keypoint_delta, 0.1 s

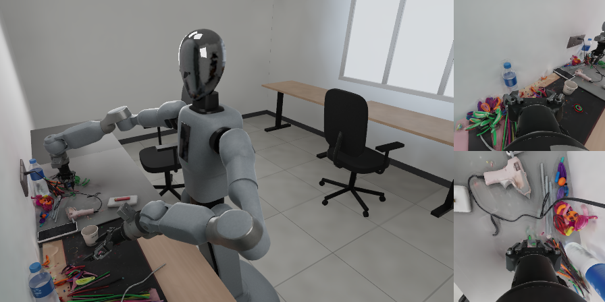R -864 879 1373, -4 99 13, -97 0 -24, 23. L -481 753 782, -85 53 5, 6 0 100, 90. Camera 927, 0 42 91, 100 0 0

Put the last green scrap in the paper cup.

R499520505505500502496501500 L500500500
